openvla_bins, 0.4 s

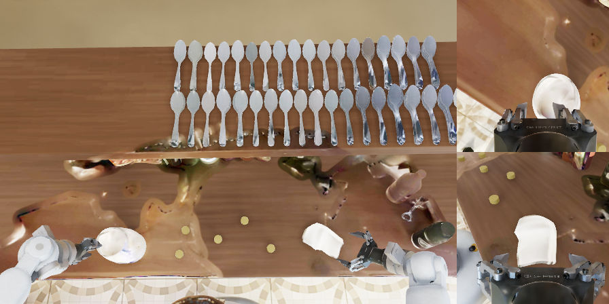R 398 328 1307, -57 -3 82, 54 -76 35, 102. L -448 328 1257, 14 19 97, 77 -64 1, 46. Camera 1380, 0 -43 -91

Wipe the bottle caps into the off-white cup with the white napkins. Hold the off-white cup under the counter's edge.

128 129 129 128 128 128 255 127 128 129 127 128 126 114
